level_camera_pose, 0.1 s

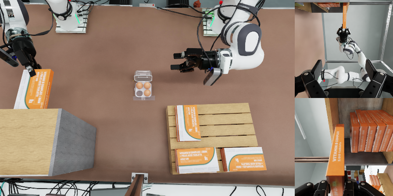R -437 630 302, 51 -4 -86, 3 100 -2, 25. L 101 631 363, -100 0 -5, 0 -100 0, 87. Camera 1040, 0 95 32, 100 0 0
R391657326551496414503600498025 L525658341400500495500400500087

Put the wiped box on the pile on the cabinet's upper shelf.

R392660312550498414501600499000 L525658341400500495500400500088
